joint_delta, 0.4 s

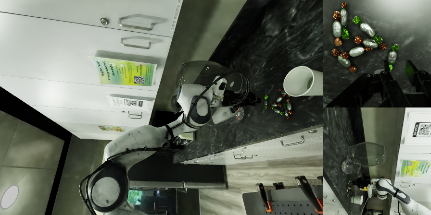R joints -10 21 -2 -129 -1 149 3, 521 -109 56, -3 0 -100, 24 97 -1, 31. Camera 131 -597 552, 54 83 -13, 0 -16 -99

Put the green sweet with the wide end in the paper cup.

R493507502492504530482501
